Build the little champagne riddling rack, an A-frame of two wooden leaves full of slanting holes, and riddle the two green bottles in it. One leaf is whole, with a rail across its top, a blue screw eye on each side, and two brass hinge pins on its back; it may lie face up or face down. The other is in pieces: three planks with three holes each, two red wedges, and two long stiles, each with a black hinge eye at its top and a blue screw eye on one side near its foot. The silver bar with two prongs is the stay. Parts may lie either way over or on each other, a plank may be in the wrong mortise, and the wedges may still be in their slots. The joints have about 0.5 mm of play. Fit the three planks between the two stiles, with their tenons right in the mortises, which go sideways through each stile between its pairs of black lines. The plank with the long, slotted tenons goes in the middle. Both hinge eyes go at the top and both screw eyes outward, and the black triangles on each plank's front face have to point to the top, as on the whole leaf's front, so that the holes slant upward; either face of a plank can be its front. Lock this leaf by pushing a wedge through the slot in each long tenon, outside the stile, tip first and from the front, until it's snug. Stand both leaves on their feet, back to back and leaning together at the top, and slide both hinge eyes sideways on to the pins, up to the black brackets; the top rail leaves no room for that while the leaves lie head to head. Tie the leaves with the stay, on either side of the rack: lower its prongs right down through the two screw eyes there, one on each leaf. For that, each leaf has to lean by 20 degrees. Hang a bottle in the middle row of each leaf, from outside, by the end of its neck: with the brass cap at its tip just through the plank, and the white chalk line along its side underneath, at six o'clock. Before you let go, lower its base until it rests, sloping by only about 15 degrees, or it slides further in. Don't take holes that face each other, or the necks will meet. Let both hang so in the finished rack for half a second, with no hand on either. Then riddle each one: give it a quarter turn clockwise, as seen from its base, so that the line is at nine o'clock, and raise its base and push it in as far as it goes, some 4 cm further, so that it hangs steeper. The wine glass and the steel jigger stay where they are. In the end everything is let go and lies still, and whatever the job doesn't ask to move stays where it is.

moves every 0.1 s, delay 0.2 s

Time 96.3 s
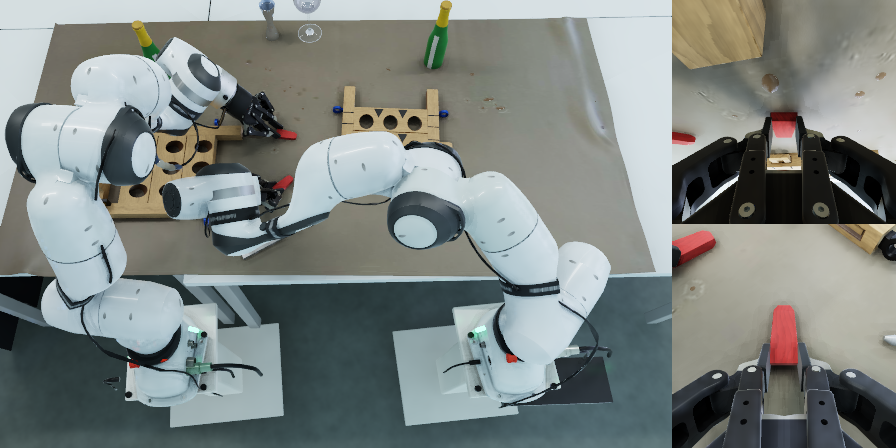C567 R459788395547575547571500430026e539693344 L458789436566574486521499598025e400667351

R580471514474492506490 L501479500501501501490
R597474516471490507490 L502465499502502501490
R607477515470488509490 L507451497506507506490
R609479512470487510490 L512443493509511510490
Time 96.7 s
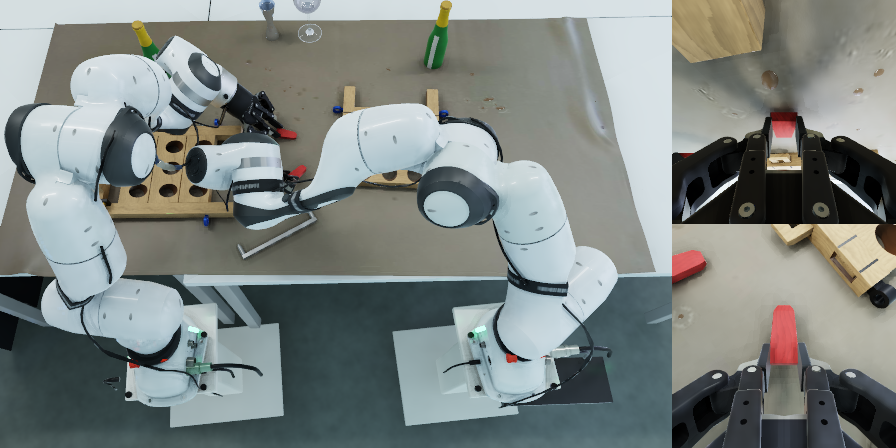C567 R474782401539586532578487439026e554679347 L459786436565575487522499598025e401666349

R607480509471487511490 L522447487514520519490
R602480509472486512490 L530456483518527525490
R597479509474486514490 L537472483522533531490
R592479510475486516490 L542486485525538534490
